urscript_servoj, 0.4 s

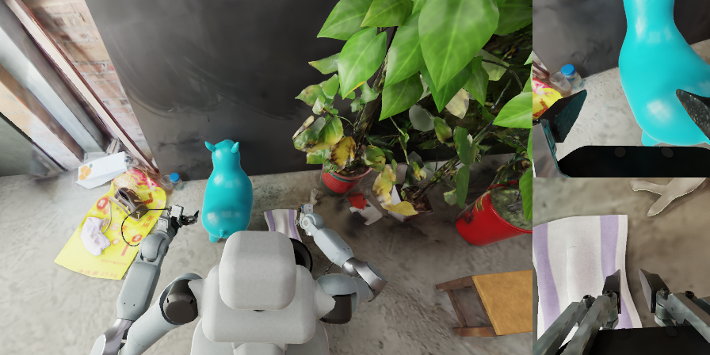R joints -44 54 -17 82 78 -40 35, 483 -207 69, 36 9 -93, 2 -100 -9, 24. L joints 104 -45 -58 -125 -45 36 7, 428 346 376, 79 -19 -58, -24 -97 -2, 101. Camera -103 -15 1605, 49 0 -87, 1 -100 1
servoj([-0.7671, 0.9492, -0.2929, 1.4239, 1.3623, -0.6914, 0.6075]) # right
rq_move(196) # right
servoj([1.8144, -0.7888, -1.0047, -2.1830, -0.7858, 0.6242, 0.1207]) # left
rq_move(0) # left

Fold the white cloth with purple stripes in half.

servoj([-0.6805, 0.9321, -0.4161, 1.3852, 1.4735, -0.6488, 0.6343]) # right
rq_move(197) # right
